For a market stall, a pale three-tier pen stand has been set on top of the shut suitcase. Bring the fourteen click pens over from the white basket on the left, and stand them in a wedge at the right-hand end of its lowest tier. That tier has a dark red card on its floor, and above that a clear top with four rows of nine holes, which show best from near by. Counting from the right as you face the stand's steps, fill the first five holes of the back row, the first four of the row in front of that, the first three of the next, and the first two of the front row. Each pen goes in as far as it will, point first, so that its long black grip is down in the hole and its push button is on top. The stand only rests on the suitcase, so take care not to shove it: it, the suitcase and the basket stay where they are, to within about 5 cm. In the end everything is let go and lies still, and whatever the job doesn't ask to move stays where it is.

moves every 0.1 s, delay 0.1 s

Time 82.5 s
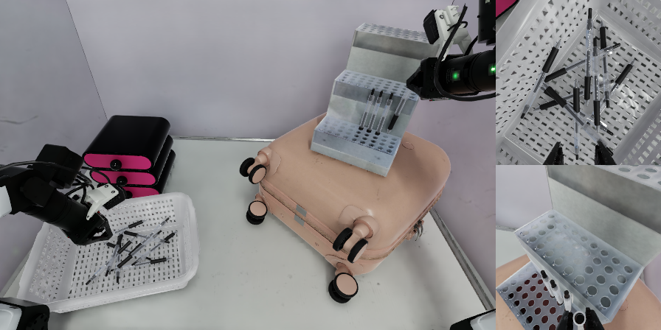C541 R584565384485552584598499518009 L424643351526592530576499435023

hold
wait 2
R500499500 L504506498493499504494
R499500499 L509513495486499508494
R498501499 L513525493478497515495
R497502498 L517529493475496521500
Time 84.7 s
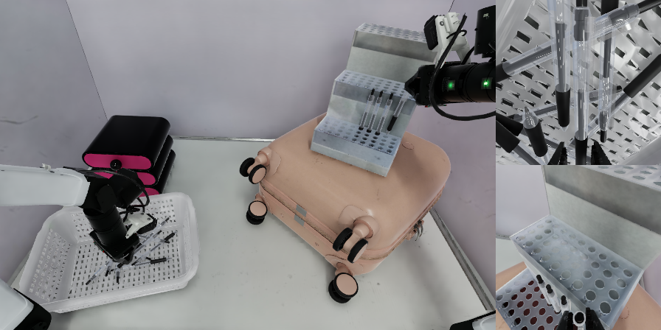C541 R585566385486546588599499516009 L430667348503600501578498437017

R496545502483499497492 L499504499
R495545502483499497492 L498504499
R495545502483499497492 L498504499
R495545502483499497492 L498503499
R496543501484499497492
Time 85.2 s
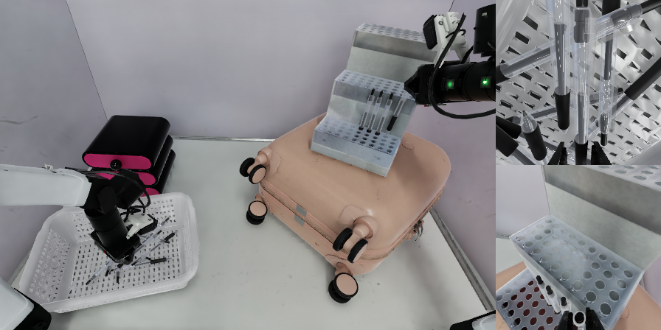C541 R585566385486546588599499516009 L430667348502600500578499437017

R497542500484499497492
R497543500484499497492
R496544501484499497492
R496544501484499497514 L501500500500500499482
R496544501483499497508 L501500500500500499482
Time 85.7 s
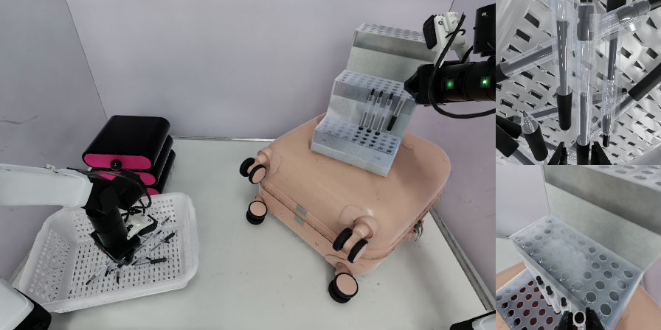C541 R585566385486546588599499516009 L430668348501600501578500438013

R496544501483499497507 L501500500500500499492
R496529501489499499500 L500500500500500500493
R497507498 L500500500500500500493
R498492499503499502500
R498488500505499502500
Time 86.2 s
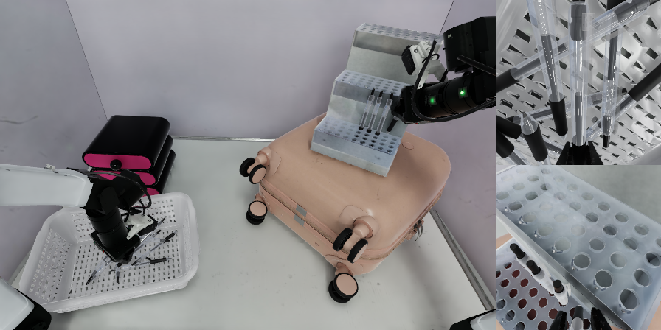C541 R584581385488563577599498517017 L430668348501600501578500438008

R500486498505500502500
R501484495505500501500
R502481489505500501500 L500495500
R503478484504500501500 L500490500
R500478480503500501500 L500476500
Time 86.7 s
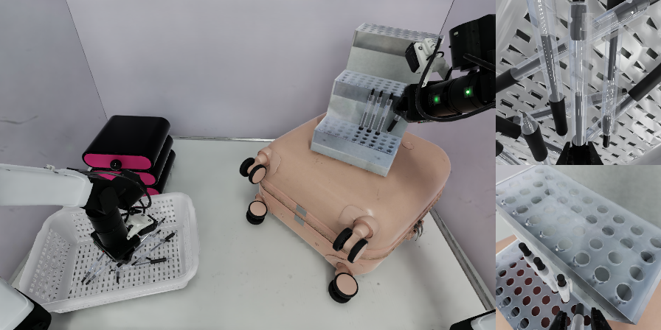C541 R584579384487561578599499517017 L430668348501600501578500438008

R497478477502499502500 L500463500
R485480476500497506500 L501449503
R476484476498496510500 L501442503
R460490474495494515511 L500443499
R447494471492492519511 L497445494
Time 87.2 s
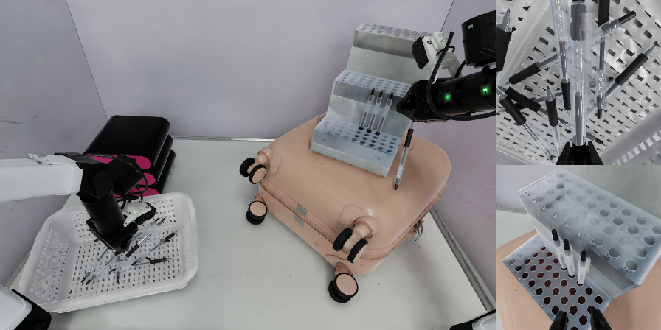C541 R579574376481561577598505520018 L431655350502600503578500438008

R439496469489492521508 L503445491498500500493
R436495468488492522500 L510443490
R436495470486494522500 L531437490504503493493
R434499472483494521500 L548433489508504487493
R433501474482494519500 L563433488511507478493
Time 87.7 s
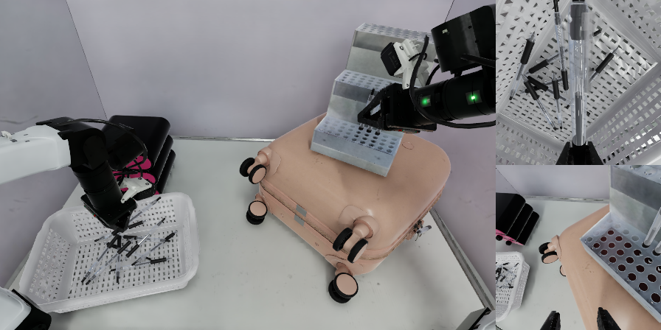C541 R555574364456563564590531531027 L437636350504600506576501435008

R433501473481494517500 L573433488513508471493
R436500473482495515500 L578435490513511466493
R439498474483496513500 L584436493513513462493
R447498478486497511500 L587435497512515459493
R452498480488498509500 L589433499511517458493
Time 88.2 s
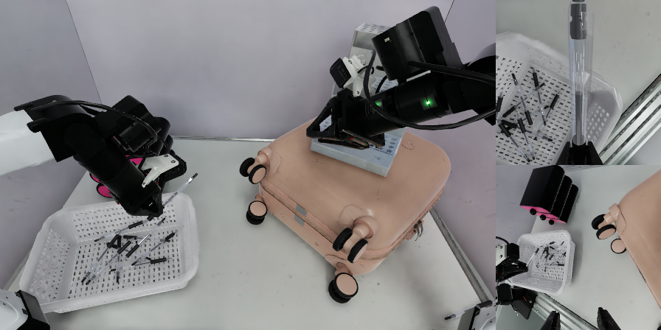C541 R528576352438566543579554529027 L466615344538591516562488423008

R461498484491499507500 L584434499510517460493
R465495487493499506500 L579436500508517463493
R472494492496500504500 L567445500506515469493
R478493495498500503500 L557451500505513474493
R485495498 L542457499504509480493
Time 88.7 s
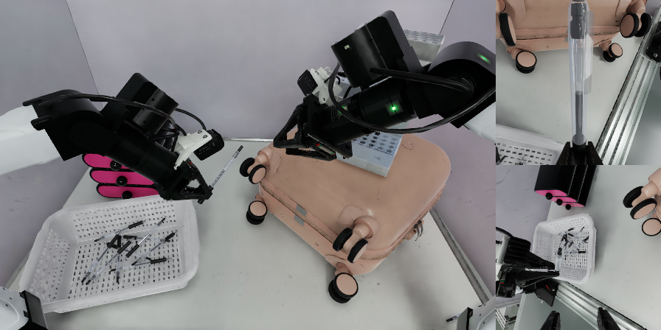C541 R516576346434566535575562525027 L490601344568572512542475413008

R492497500 L532462498504507484493
R496497502 L522467499503505488493
R497497502 L515473499503504490493
R497497502 L511476500503503491493
R497497502 L509479499503503492493
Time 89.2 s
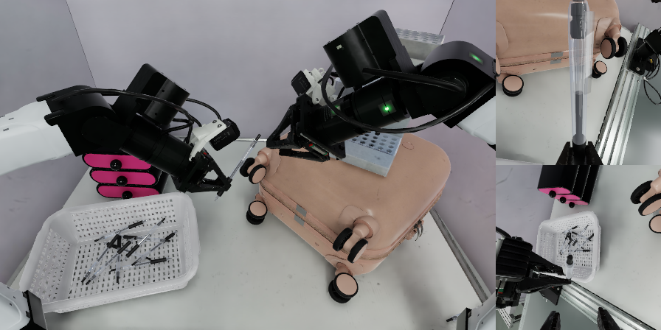C541 R514576345433566535574562524027 L496596343573567511537473411008

R497498502 L509479499502503492493
R498499502 L509479499502503492493
R500500502 L508480499502502493493
L506485500502502495493
L503492500501501497493
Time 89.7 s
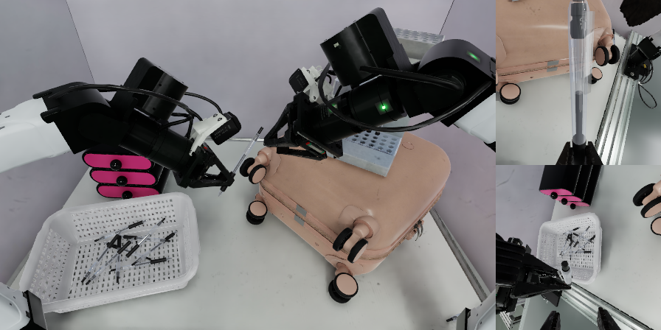C541 R513576346434566536575562524027 L498592343578562510534472410008

L501498499
hold
L499502500
L499503500
L499503500
L499503500
L499503500
L499503500
L499502500
L499503500
L499502500
L499502500
L499502500
L499502500
L499502500
L499502500
R497499502502501500500 L499502500
R495499505503501500500 L499502500
R490498509505503500500 L499502500
